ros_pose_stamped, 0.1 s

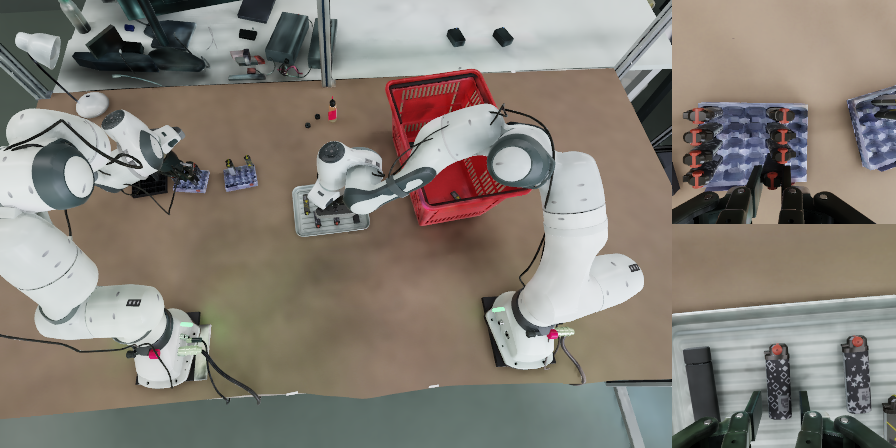R 387 4 17, 0 0 -100, -4 100 0, 36. L 516 512 67, 8 -18 -98, -8 -98 17, 20. Camera -175 15 1166, 41 -1 -91, -5 -100 -1
right_pose: {position: {x: 0.3868, y: 0.0044, z: 0.0170}, orientation: {x: -0.019, y: 1.000, z: -0.001, w: 0.001}}
right_gripper: {position: 0.0355}
left_pose: {position: {x: 0.5161, y: 0.5118, z: 0.0666}, orientation: {x: 0.994, y: -0.037, z: 0.043, w: 0.089}}
left_gripper: {position: 0.0196}

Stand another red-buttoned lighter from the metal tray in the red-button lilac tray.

right_pose: {position: {x: 0.3868, y: 0.0043, z: 0.0168}, orientation: {x: -0.019, y: 1.000, z: -0.001, w: 0.001}}
right_gripper: {position: 0.0323}
left_pose: {position: {x: 0.5159, y: 0.5118, z: 0.0684}, orientation: {x: 0.994, y: -0.038, z: 0.043, w: 0.088}}
left_gripper: {position: 0.0002}
